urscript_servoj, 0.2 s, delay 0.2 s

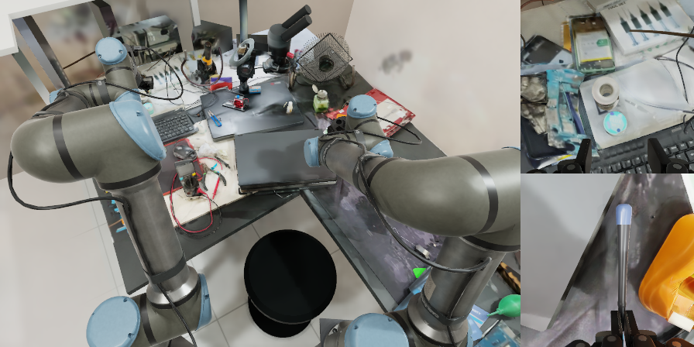R joints -76 -110 -111 -47 81 -25, 580 -321 55, 11 -14 -98, 60 -78 18, 6. L joints -66 -121 -86 -34 87 8, 780 454 165, 49 13 -86, 25 -97 0, 52. Camera -98 -27 965, 56 2 -83, 6 -100 2
servoj([-1.3336, -1.9151, -1.9347, -0.8219, 1.4110, -0.4277]) # right
rq_move(237) # right
servoj([-1.1595, -2.1201, -1.5066, -0.5882, 1.5154, 0.1309]) # left
rq_move(105) # left

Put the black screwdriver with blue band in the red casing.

servoj([-1.3341, -1.8470, -1.8863, -0.9334, 1.4109, -0.4274]) # right
rq_move(255) # right
rq_move(103) # left
